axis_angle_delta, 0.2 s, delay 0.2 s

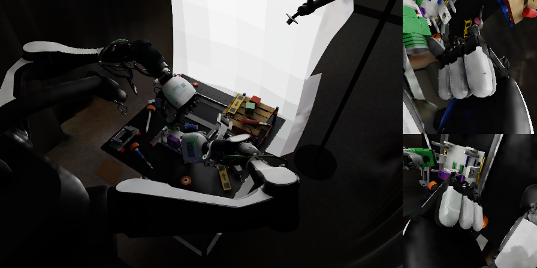R 381 -107 53, 27 0 -96, 31 -95 8, 80, tips 33 123 72, 35 18 80, 23 74 6, 39 72 -7, 54 70 -19. L 391 37 121, -62 5 -78, 5 -99 -10, 25, tips 36 -99 73, 36 -47 76, 19 -74 13, 34 -73 -1, 49 -73 -14. Camera -164 -429 899, 55 34 -77, 53 -85 0

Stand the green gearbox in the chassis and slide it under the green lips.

right position: 0.0 0.0 0.0; gripper: 8.5; thumb: 0.0 0.0 0.0; index: 0.0 0.0 0.0
left position: 1.5 -1.6 -2.4; rotation: -0.14 0.99 -0.09 7.4; gripper: 0.0; thumb: 0.0 0.0 0.0
